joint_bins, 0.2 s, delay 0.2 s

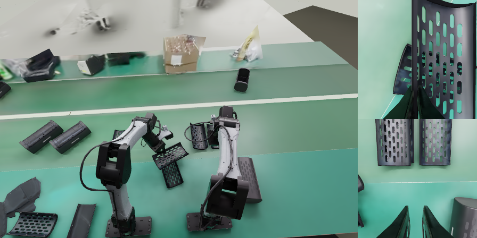R joints -15 83 77 -65 -5 -14, 307 -250 192, 33 0 -95, -1 -100 0, 18. L joints -15 111 85 -64 24 39, 329 20 92, -11 -40 -91, -79 -52 32, 7. Camera -119 -62 896, 64 -2 -77, -6 -100 -3

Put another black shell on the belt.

128 128 128 128 128 128 46 141 127 129 131 129 122 0
